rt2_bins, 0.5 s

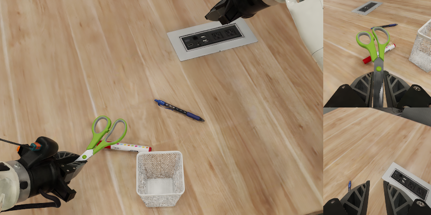R 658 -230 241, 52 42 -74, 64 -77 0, 18. L 473 129 94, 37 -65 -66, -87 -50 1, 16. Camera 97 61 806, 53 -16 -83, -29 -96 0

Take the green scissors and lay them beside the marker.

0 128 128 128 128 128 128 204 114 165 97 129 129 129 255
